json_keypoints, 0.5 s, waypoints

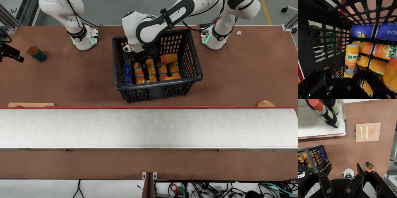R 489 -544 510, -12 4 -99, -7 -100 -3, 89. L 402 -13 198, 49 23 -84, -83 -19 -53, 77. Camera 830 11 1019, -32 -1 -95, 0 100 -1
{"right": {"points": [503.4, -548.6, 629.1, 493.1, -490.2, 511.5, 485.8, -598.5, 508.5]}, "left": {"points": [343.3, -40.1, 299.1, 361.5, -22.2, 172.3, 442.0, -4.1, 223.5]}}

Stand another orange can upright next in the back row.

{"right": {"points": [503.4, -548.6, 629.2, 493.1, -490.2, 511.6, 485.7, -598.5, 508.6]}, "left": {"points": [346.9, -42.9, 280.0, 350.6, -22.7, 152.2, 438.4, -15.4, 192.7]}}
